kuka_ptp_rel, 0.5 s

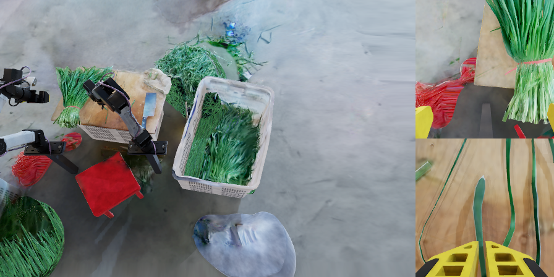R joints 47 104 57 -21 20 43, 298 -39 396, 49 3 -87, 2 -100 -2, 5. L joints -5 52 58 -72 -2 -4, 192 270 564, 41 -1 -91, -1 -100 0, 94. Camera -612 -613 1703, 45 0 -89, 0 -100 0

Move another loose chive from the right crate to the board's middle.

R: PTP_REL {A1 0.01, A2 -0.17, A3 -0.03, A4 -0.11, A5 0.11, A6 0.04}
R: GRIP(4.0)
